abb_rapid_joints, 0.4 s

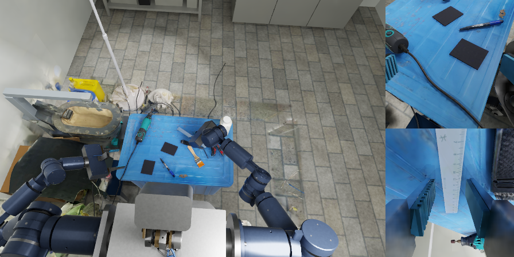R joints 150 -108 22 27 59 -46 -17, 567 -38 28, 31 44 -84, -83 56 -1, 28. L joints -70 -43 101 -132 -65 49 35, 362 320 140, 37 -70 -61, -89 -47 0, 92. Camera -20 -47 1256, 46 1 -89, 6 -100 2
T_ROB_R: MoveAbsJ [149.9,-108.2,21.6,26.5,58.8,-45.6,-17.3], vmax, fine, tool0;
T_ROB_R: g_MoveTo 27.7;
T_ROB_L: MoveAbsJ [-70.4,-43.4,101.2,-132.1,-64.6,49.4,35.0], vmax, fine, tool0;
T_ROB_L: g_MoveTo 91.6;

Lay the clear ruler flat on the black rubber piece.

T_ROB_R: MoveAbsJ [149.8,-108.6,21.5,25.8,58.8,-45.2,-17.4], vmax, fine, tool0;
T_ROB_R: g_MoveTo 28.0;
T_ROB_L: MoveAbsJ [-70.3,-43.6,101.4,-132.2,-64.4,49.3,34.8], vmax, fine, tool0;
T_ROB_L: g_MoveTo 92.0;
